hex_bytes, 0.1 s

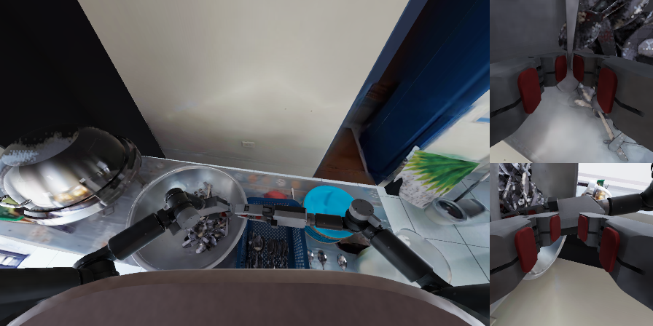R -29 659 284, -96 19 20, -21 -97 -9, 33. L -95 858 355, 32 92 24, -94 34 -3, 18. Base. Head 0 50. Camera 888, 0 77 63, 100 0 0

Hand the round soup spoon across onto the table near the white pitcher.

800800800800800800B677F9806804800800800CCA800800800800800
